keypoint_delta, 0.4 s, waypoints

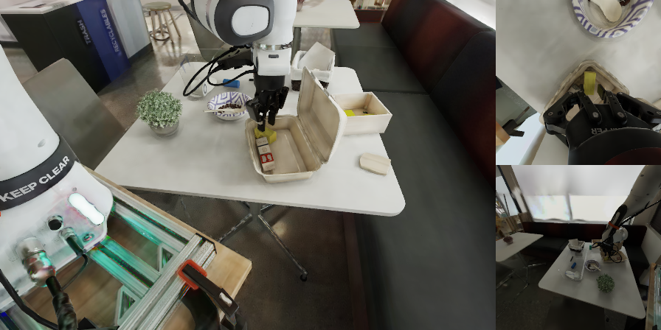R 41 385 552, -3 100 -1, 71 3 71, 38. Camera 442, -2 70 71, 100 2 0

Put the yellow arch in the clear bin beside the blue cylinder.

R497527496511502508505498501
